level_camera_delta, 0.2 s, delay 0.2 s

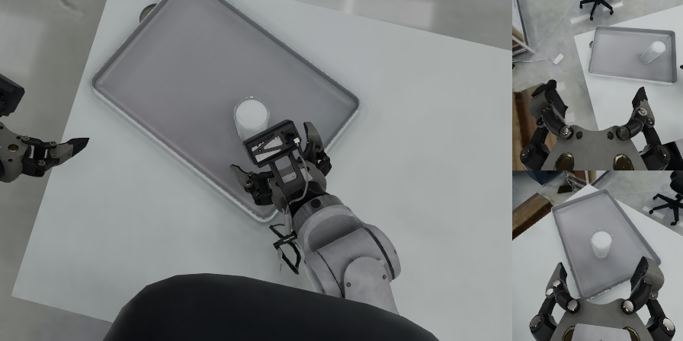R 19 911 235, -41 51 76, 88 1 47, 120. L -283 822 256, 40 58 71, 87 2 -50, 121. Camera 1033, 0 98 21, 100 0 0

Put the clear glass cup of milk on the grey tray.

R510469487501501500501
